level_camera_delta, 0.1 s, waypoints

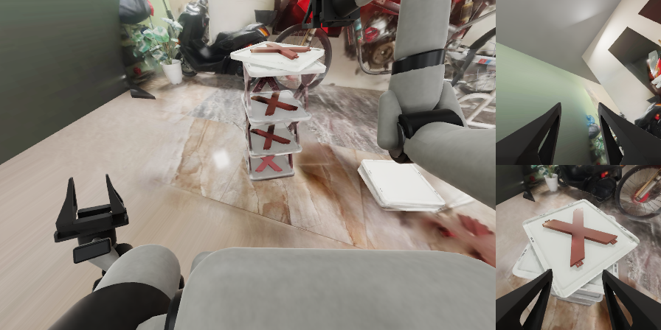R 182 53 590, -31 47 83, 94 0 34, 62. L -299 245 197, 5 -82 57, 76 40 51, 46. Base. Camera 733, 0 71 70, 100 1 0

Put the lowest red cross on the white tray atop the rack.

done
